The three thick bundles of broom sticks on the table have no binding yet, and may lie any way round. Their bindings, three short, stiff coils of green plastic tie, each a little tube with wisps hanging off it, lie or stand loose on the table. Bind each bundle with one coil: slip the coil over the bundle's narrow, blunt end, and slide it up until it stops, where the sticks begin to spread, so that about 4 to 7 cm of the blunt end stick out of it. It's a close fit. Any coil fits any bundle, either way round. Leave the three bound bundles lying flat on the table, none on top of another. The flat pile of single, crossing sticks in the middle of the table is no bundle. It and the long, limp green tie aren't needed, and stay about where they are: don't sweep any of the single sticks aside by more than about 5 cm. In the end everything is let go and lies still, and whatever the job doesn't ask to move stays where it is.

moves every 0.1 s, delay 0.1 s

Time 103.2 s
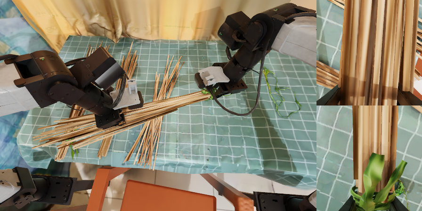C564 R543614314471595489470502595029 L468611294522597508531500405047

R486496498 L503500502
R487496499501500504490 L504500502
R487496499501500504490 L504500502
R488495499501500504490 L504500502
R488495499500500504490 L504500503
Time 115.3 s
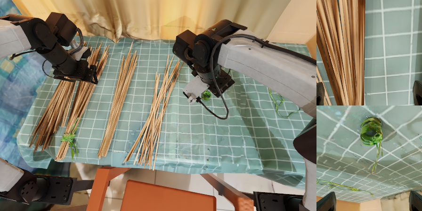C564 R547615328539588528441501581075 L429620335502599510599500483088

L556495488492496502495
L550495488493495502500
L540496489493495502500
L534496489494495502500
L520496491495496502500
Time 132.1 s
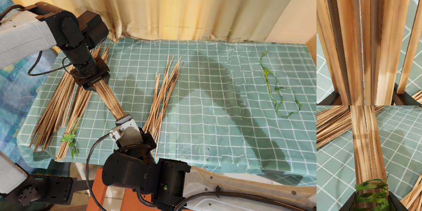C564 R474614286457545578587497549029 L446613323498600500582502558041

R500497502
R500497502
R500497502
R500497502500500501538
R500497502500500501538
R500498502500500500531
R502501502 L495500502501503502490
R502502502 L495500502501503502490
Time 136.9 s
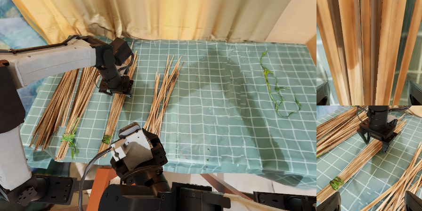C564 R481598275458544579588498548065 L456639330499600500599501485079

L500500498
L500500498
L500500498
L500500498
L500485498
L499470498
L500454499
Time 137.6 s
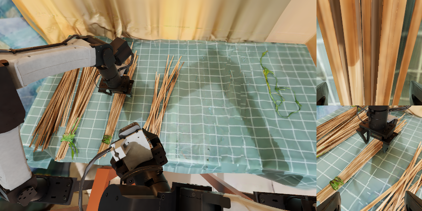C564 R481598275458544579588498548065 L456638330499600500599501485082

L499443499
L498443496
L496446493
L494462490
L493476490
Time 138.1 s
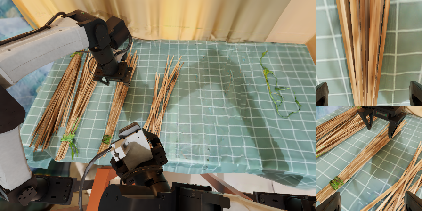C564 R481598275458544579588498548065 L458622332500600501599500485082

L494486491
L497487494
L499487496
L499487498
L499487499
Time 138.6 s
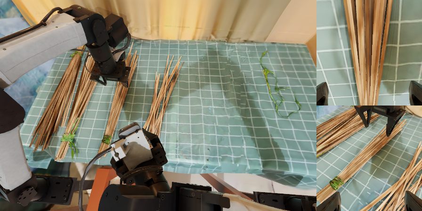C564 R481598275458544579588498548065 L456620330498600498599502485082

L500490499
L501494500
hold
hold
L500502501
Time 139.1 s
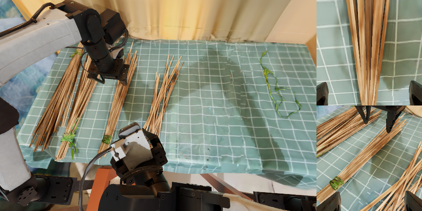C564 R481598275458544579588498548065 L456616330499600500599501485082

L501502501
L501502501
L501502500
L501502501
L500502500
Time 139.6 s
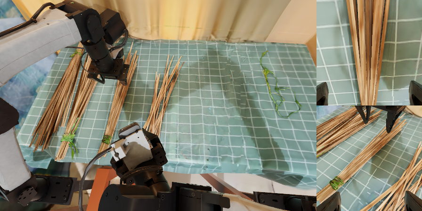C564 R481598275458544579588498548065 L456616330499600500599501485082

L500502501
L501502500
L501502500
L501502500
L500502501
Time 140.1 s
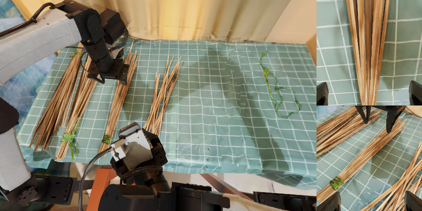C564 R481598275458544579588498548065 L456616330499600500599501485082

done
